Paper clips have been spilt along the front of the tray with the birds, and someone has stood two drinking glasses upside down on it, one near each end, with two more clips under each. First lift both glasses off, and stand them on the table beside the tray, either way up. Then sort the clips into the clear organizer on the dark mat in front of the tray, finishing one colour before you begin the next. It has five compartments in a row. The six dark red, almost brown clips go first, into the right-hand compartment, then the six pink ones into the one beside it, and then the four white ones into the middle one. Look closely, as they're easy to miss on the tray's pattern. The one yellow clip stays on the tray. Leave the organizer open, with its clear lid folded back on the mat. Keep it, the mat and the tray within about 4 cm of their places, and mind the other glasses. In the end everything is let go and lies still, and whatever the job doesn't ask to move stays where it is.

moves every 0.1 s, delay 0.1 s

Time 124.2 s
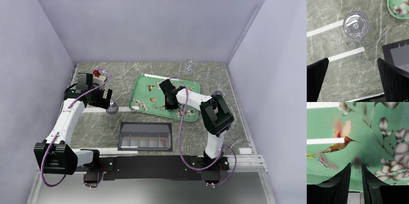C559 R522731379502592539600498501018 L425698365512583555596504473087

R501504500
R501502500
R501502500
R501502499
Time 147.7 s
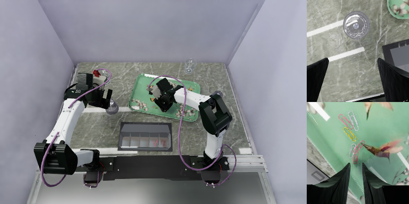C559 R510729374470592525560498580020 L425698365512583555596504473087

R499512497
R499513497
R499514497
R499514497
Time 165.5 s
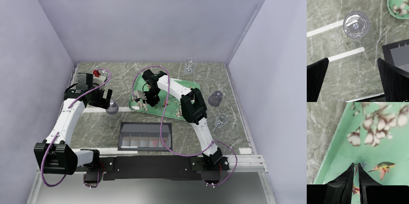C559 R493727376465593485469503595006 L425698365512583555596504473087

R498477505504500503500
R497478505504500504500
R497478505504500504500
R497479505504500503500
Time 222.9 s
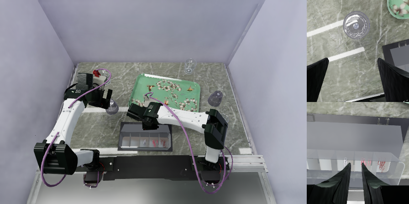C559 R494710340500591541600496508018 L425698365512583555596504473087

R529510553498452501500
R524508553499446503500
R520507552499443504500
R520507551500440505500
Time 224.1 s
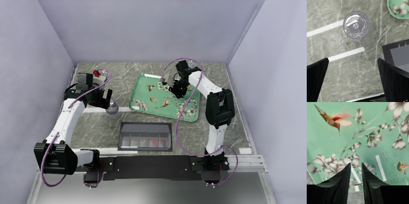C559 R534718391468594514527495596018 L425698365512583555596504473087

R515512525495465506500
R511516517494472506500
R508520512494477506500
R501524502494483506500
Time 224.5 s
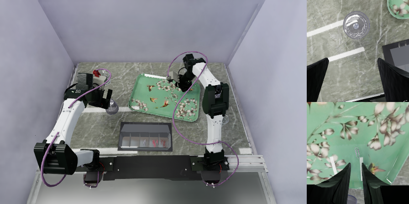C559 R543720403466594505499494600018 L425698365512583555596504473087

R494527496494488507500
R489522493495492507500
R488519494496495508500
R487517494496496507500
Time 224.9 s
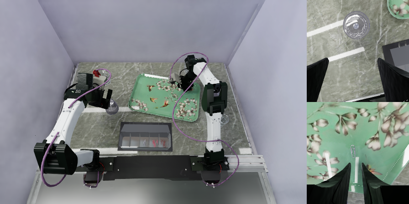C559 R546725404467594500490496599018 L425698365512583555596504473087

R487515495496497507500
R487512496497497507500
R488511496496497507500
R488511496496497507500
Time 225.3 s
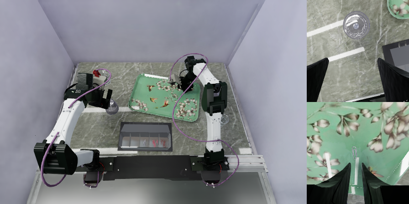C559 R546726404466594499489497599018 L425698365512583555596504473087

R487511495496497507500
R488509496497498506500
R491506497498499505500
R495502498499500504500
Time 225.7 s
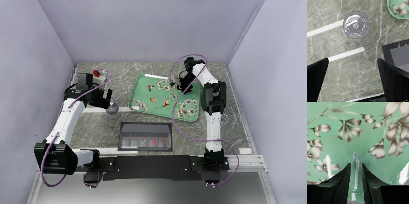C559 R544728403463593497488499599018 L425698365512583555596504473087

R498501499
hold
hold
hold
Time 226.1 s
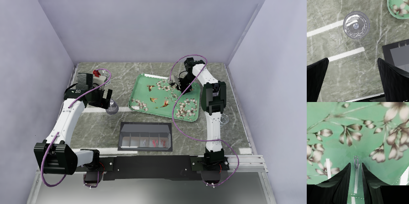C559 R543729403460592496487499599018 L425698365512583555596504473087

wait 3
R502500500500497499500
R503501500499495499500
R503502500500495499500
R502503501500496499500
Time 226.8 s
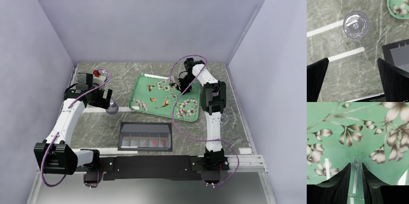C559 R543730403460591495485499599018 L425698365512583555596504473087

R502501501
R502502500
R503503500
R502505500
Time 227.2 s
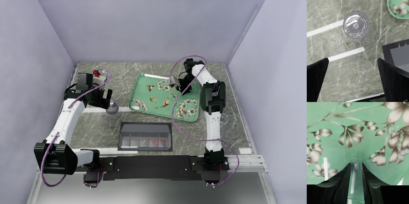C559 R543730403460591494483499598018 L425698365512583555596504473087

R502504500
R502503501
R502502501
R502502501
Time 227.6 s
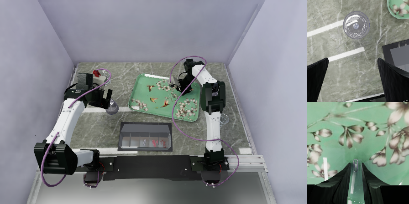C559 R543731403460591494483499598018 L425698365512583555596504473087

R502502501
R502502501
R502502501
R502500501
R502500501
R502500501
R502500501
R502500501
R502500501
R502500501
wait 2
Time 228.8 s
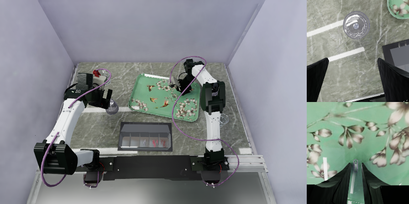C559 R543731403460592494482499598018 L425698365512583555596504473087

hold
hold
hold
R501500499500501500488
R501500499500501500488
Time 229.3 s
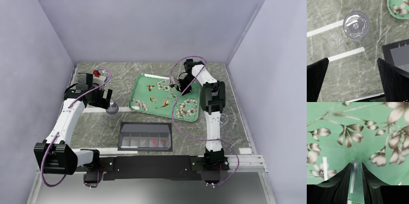C559 R543731403461592494482499598016 L425698365512583555596504473087

R500500499499501500492
R499500498
R498500498
R498500498
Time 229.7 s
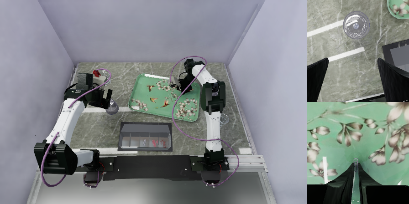C559 R544731403461592494483498598006 L425698365512583555596504473087

R499500498499500500505
R499500498
R499500498
R499500498
hold
R500494499
R500487499
R499474499500503500500
R498461500501505500500
R493457497502508501500
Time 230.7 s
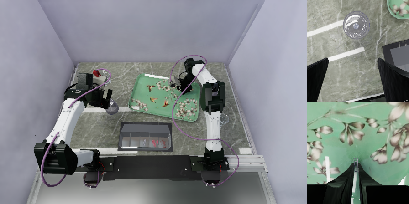C559 R544730403461592493484501599006 L425698365512583555596504473087

R490455493503511501500
R482459483503514501500
R474458477504516501500
R461462469506522501500
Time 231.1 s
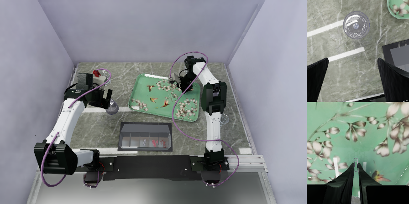C559 R543723399462592493495506600006 L425698365512583555596504473087

R452467467508529501500
R447473464509537501500
R444474467511543501500
R445474471512548502500
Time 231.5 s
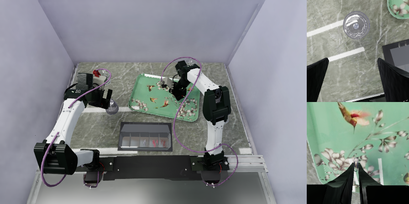C559 R530718382466594499519508598006 L425698365512583555596504473087

R446475473512552502500
R448475472512554503500
R449477471511556504500
R450477467511556504500
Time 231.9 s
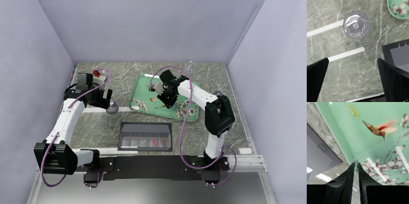C559 R514715368475596515557502582006 L425698365512583555596504473087

R451477466511556504500
R453477463511555504500
R454476461510553505500
R459475460510549505500
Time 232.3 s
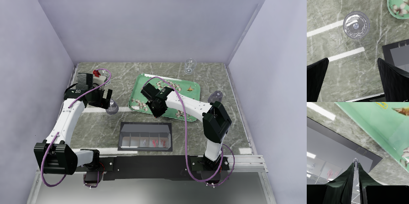C559 R499713354488595528587497549006 L425698365512583555596504473087

R466481459508545503500
R478488458507538501500
R486490458506532501500
R491493464506522501500
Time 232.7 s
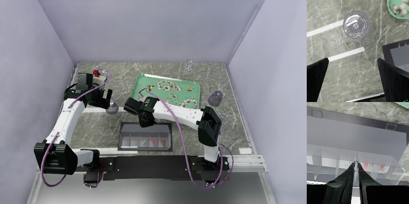C559 R487709338499594534599496515006 L425698365512583555596504473087

R492495469506515502500
R493504480506509502500
R493512487506506502500
R496524496506504502500
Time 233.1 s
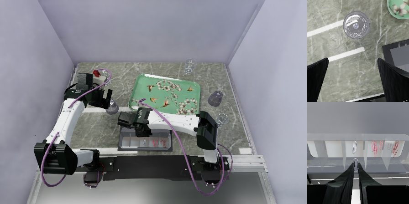C559 R485710327504594534600496501006 L425698365512583555596504473087

R498535501506503501500
R495535505506502503500
R491530507506500504500
R488519507507499506500
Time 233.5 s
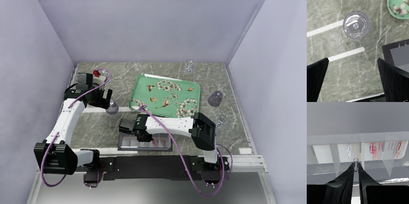C559 R488720325509594534600491498006 L425698365512583555596504473087

R488511507507499506500
R490504507507499505500
R491501506506499504500
R493499506506499503500
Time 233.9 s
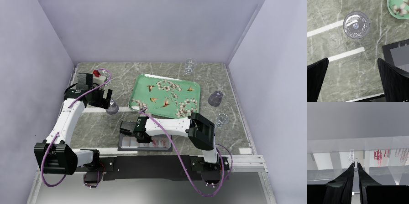C559 R486724325507594534600494497006 L425698365512583555596504473087

R495499505505499503500
R496499505505499502500
R496499505505499502500
R497498504505499502500
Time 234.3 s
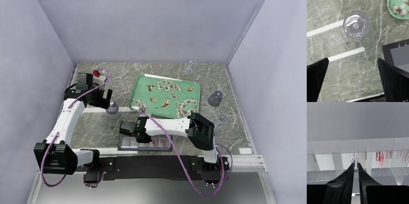C559 R485725326506593535600495497006 L425698365512583555596504473087

R497498503504499502500
R498497502
R498496501
R499496501
